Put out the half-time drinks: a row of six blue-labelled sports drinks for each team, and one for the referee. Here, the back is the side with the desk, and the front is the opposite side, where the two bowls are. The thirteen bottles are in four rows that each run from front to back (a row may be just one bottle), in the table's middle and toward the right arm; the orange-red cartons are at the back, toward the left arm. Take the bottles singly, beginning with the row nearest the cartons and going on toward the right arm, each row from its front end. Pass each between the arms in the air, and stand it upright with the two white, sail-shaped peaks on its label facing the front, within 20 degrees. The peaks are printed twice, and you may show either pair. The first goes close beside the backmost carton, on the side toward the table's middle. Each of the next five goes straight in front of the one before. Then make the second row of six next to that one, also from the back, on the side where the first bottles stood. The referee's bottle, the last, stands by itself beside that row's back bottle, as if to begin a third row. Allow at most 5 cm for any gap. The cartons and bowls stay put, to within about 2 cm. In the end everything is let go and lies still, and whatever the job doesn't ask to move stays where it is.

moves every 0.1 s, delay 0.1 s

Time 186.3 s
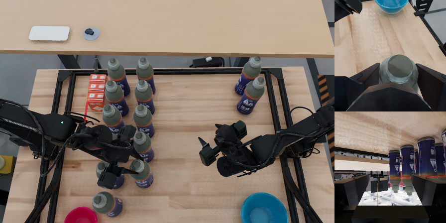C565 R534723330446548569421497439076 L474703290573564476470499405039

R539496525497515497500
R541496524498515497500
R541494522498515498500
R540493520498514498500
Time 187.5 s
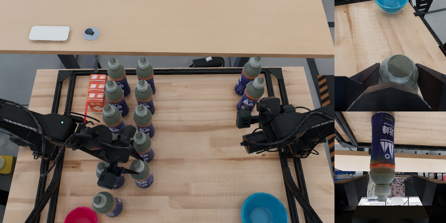C565 R575714350490553584401500488076 L474703290573564476470499405039

R509497503
R503499501
hold
hold
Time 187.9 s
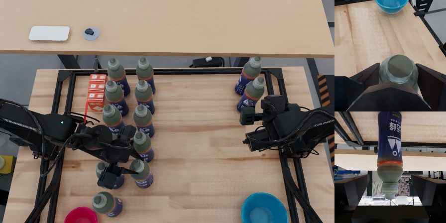C565 R578713352493553585400500492076 L474703290573564476470499405039

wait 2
R500502504 L500504500
R499505509 L501508500
R499507511 L501510500
R499507511 L500510501
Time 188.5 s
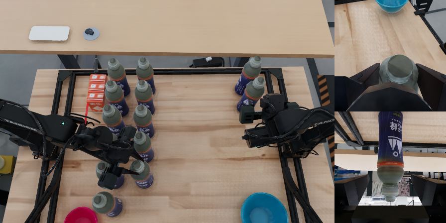C565 R578715354493553585400501491076 L474705290573564476470499405039

R499507511 L500509501
R499506511 L500507500501500501490
R499506510 L500503500501500501514
R499507510 L500501500500500500510
